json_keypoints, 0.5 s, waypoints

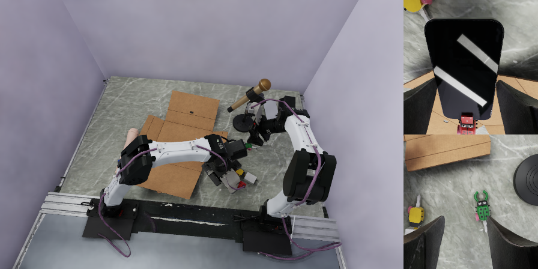R 324 -233 139, 23 68 -70, 94 -35 -4, 53. L 204 -101 79, 12 -18 -98, -64 74 -21, 72. Camera -173 -46 924, 53 2 -85, 8 -100 2
{"right": {"points": [297.3, -314.2, 222.7, 290.4, -220.1, 140.2, 358.5, -245.6, 137.5]}, "left": {"points": [190.2, -80.3, 196.1, 174.3, -67.5, 69.2, 233.8, -135.3, 88.4]}}

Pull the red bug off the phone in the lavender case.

{"right": {"points": [253.1, -238.0, 276.2, 265.3, -161.3, 177.7, 321.3, -207.9, 175.4]}, "left": {"points": [151.7, -106.4, 196.2, 160.6, -102.1, 73.9, 179.9, -148.2, 84.3]}}
